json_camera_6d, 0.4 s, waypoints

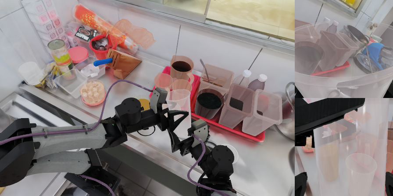R 122 102 635, -45 -67 59, 89 -33 31, 90. L 108 39 610, 94 -26 24, 32 35 -88, 78. Camera 767, 0 -61 -79
{"right": {"position": [0.122, 0.102, 0.635], "rotation": [0.009, -0.662, -0.749, 0.891, -0.335, 0.307], "gripper": 0.090}, "left": {"position": [0.108, 0.039, 0.610], "rotation": [-0.140, -0.902, -0.408, 0.324, 0.347, -0.880], "gripper": 0.078}}

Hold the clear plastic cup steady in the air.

{"right": {"position": [0.123, 0.087, 0.626], "rotation": [0.004, -0.624, -0.781, 0.897, -0.343, 0.280], "gripper": 0.090}, "left": {"position": [0.108, 0.039, 0.610], "rotation": [-0.139, -0.903, -0.407, 0.325, 0.347, -0.880], "gripper": 0.077}}
